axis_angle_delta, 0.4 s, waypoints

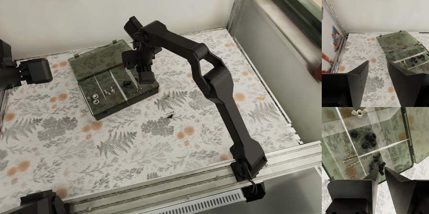R 472 -42 82, 28 19 -94, 96 -5 27, 10. L 352 300 282, 74 -1 -67, -2 -100 -1, 35. Camera -119 7 716, 52 -12 -84, -23 -97 0

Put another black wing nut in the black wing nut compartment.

right position: 0.9 1.7 0.1; rotation: -0.34 -0.94 -0.01 3.2; gripper: 0.0
left position: 0.0 0.0 0.0; rotation: 0.57 0.82 -0.05 0.1; gripper: 3.5
